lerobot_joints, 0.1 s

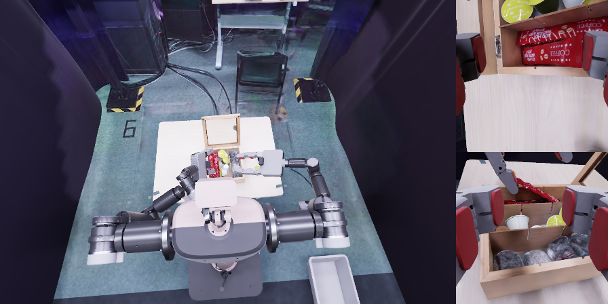R joints -77 81 -92 59 -99 73 -111, 450 -117 161, 24 89 -38, 97 -21 10, 69. L joints -98 -110 155 -91 25 82 32, 501 42 120, 55 -28 -79, -81 3 -58, 106. Camera -159 -17 1466, 47 -3 -88, -7 -100 0
{"right_j1.pos": -77.4, "right_j2.pos": 81.1, "right_j3.pos": -92.1, "right_j4.pos": 58.6, "right_j5.pos": -98.6, "right_j6.pos": 72.5, "right_j7.pos": -111.2, "right_grip.pos": 65, "left_j1.pos": -97.7, "left_j2.pos": -110.2, "left_j3.pos": 155.4, "left_j4.pos": -91.3, "left_j5.pos": 24.9, "left_j6.pos": 82.4, "left_j7.pos": 31.7, "left_grip.pos": 100}

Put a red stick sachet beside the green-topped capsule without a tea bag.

{"right_j1.pos": -77.1, "right_j2.pos": 81.1, "right_j3.pos": -92.0, "right_j4.pos": 58.9, "right_j5.pos": -98.6, "right_j6.pos": 72.3, "right_j7.pos": -110.7, "right_grip.pos": 66, "left_j1.pos": -96.1, "left_j2.pos": -109.4, "left_j3.pos": 156.9, "left_j4.pos": -92.1, "left_j5.pos": 27.3, "left_j6.pos": 81.6, "left_j7.pos": 30.8, "left_grip.pos": 100}
